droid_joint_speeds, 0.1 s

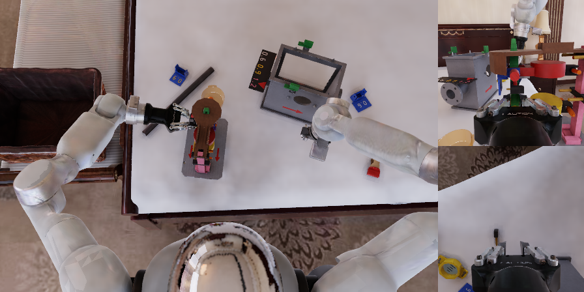R joints 42 35 -104 103 -25 15 -49, 451 -304 97, 17 -6 -98, 33 94 0, 28. L joints 9 -52 50 -53 -64 -28 72, 493 40 148, -9 -98 -17, -100 9 -1, 16. Camera 51 11 1278, 31 -1 -95, 0 -100 1

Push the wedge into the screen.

[-0.06, -0.03, -0.03, -0.08, -0.06, 0.03, 0.06, 0.74, 0.00, 0.00, 0.00, 0.00, 0.00, 0.00, 0.00, 1.00]
